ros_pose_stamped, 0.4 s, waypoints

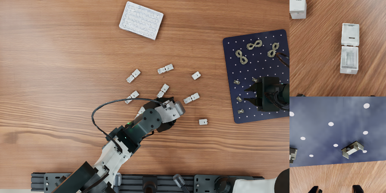R 308 -310 58, -2 44 -90, -100 -3 1, 24. L 268 -73 36, 42 -70 -58, -85 -52 1, 33. Camera 294 17 894, 0 1 -100, 2 -100 -1
right_pose: {position: {x: 0.3076, y: -0.3098, z: 0.0577}, orientation: {x: -0.697, y: 0.680, z: 0.165, w: 0.153}}
right_gripper: {position: 0.0241}
left_pose: {position: {x: 0.2676, y: -0.0730, z: 0.0357}, orientation: {x: 0.776, y: -0.433, z: 0.397, w: 0.229}}
left_gripper: {position: 0.0332}

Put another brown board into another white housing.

right_pose: {position: {x: 0.3151, y: -0.4161, z: 0.0466}, orientation: {x: -0.609, y: 0.763, z: 0.138, w: 0.168}}
right_gripper: {position: 0.0237}
left_pose: {position: {x: 0.2697, y: -0.0692, z: 0.0417}, orientation: {x: 0.776, y: -0.429, z: 0.401, w: 0.228}}
left_gripper: {position: 0.0329}
